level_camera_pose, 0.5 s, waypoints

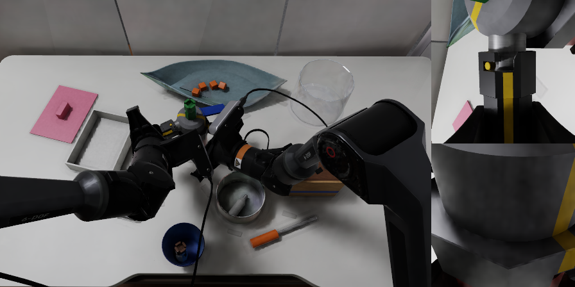R -49 649 369, -77 35 54, 57 -3 82, 62. L -119 574 328, -12 64 76, 34 74 -58, 28. Camera 706, 0 88 48, 100 0 0
R488662342423535554557497582062 L470643332488564576534574442028

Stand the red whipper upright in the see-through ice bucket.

R487662342422535552556499583052 L470643332490567573532572438050
